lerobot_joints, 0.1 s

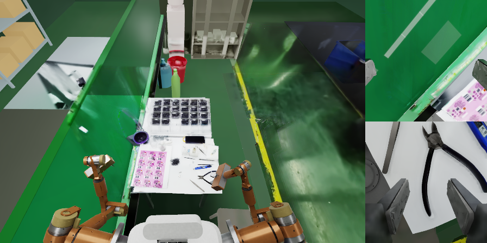R joints 114 -86 -86 -118 37 118 -30, 351 -240 80, 20 33 -92, 90 -44 3, 32. L joints 52 104 -105 -117 15 135 -38, 419 466 120, 24 1 -97, 65 -75 15, 84. Camera -77 -18 1234, 63 -2 -78, -3 -100 1
{"right_j1.pos": 113.8, "right_j2.pos": -85.9, "right_j3.pos": -86.3, "right_j4.pos": -117.8, "right_j5.pos": 36.6, "right_j6.pos": 118.1, "right_j7.pos": -30.4, "right_grip.pos": 39, "left_j1.pos": 52.3, "left_j2.pos": 104.1, "left_j3.pos": -104.7, "left_j4.pos": -117.1, "left_j5.pos": 14.7, "left_j6.pos": 135.4, "left_j7.pos": -37.9, "left_grip.pos": 100}

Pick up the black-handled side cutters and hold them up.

{"right_j1.pos": 109.1, "right_j2.pos": -85.6, "right_j3.pos": -89.0, "right_j4.pos": -114.3, "right_j5.pos": 34.7, "right_j6.pos": 110.2, "right_j7.pos": -33.1, "right_grip.pos": 37, "left_j1.pos": 52.3, "left_j2.pos": 104.1, "left_j3.pos": -104.7, "left_j4.pos": -117.1, "left_j5.pos": 14.7, "left_j6.pos": 135.4, "left_j7.pos": -37.9, "left_grip.pos": 100}
